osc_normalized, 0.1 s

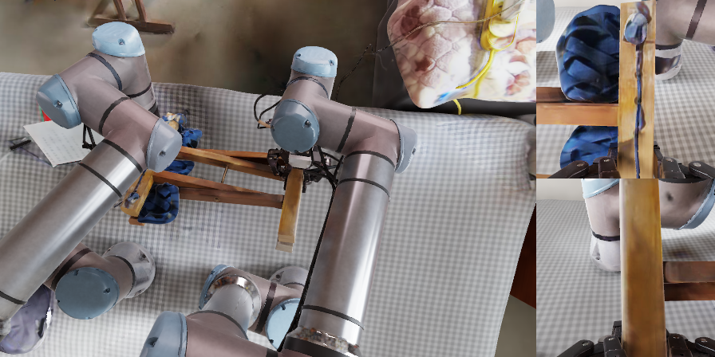R 297 -193 154, -71 1 -71, 2 100 -1, 37. L 313 140 163, -63 1 -78, 2 100 -1, 35. Camera 324 -178 995, -2 6 -100, 13 -99 -6

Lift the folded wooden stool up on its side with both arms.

[0.016, 0.000, 0.027, -0.001, 0.109, -0.001, 0.69, 0.017, -0.001, 0.019, 0.000, 0.109, -0.001, 0.70]
